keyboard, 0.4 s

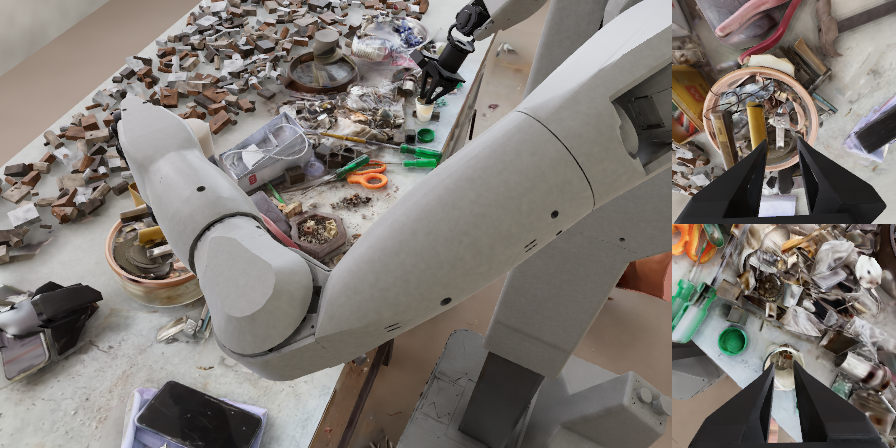R 227 847 1195, -44 88 -16, -36 -1 93, 23. L -282 735 671, 3 100 2, 42 0 -91, 37. Camera 904, 0 74 67, 100 0 0

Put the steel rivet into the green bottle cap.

R> d1 r20 s1 x4
